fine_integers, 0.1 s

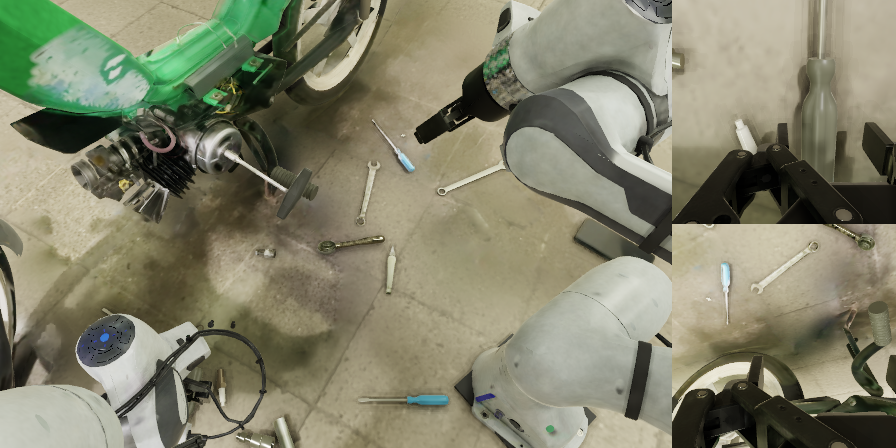R 350 -354 394, 50 -1 -87, 2 100 0, 88. L 355 206 38, 0 0 -100, 69 72 0, 58. Camera 50 86 904, 42 -33 -85, -61 -79 0
34965,-35406,39414,210,26223,-14,8840,35455,20633,3777,-11665,-29162,-64,5830

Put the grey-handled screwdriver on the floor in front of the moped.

34966,-35406,39415,211,26223,-15,8840,35586,20236,2255,-11271,-29316,-60,5806
